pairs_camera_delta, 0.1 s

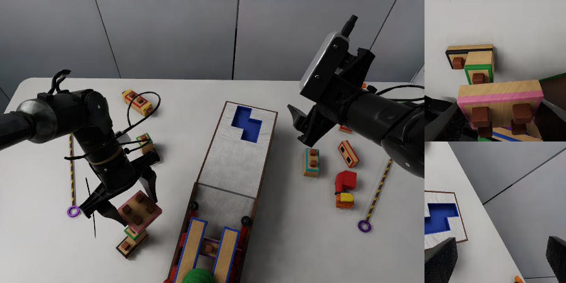R 168 -95 541, -30 -42 86, 51 -83 -23, 82. L -147 129 603, 25 79 56, 64 -57 52, 63. Camera 665, 0 -58 -81

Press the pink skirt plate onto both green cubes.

R: position x=+12 y=-1 z=+3 rotation rx=-4.0 ry=+2.0 rz=+3.0 grip=-1 | L: position x=-14 y=+2 z=+11 rotation rx=-1.3 ry=-2.6 rz=-0.4 grip=-13
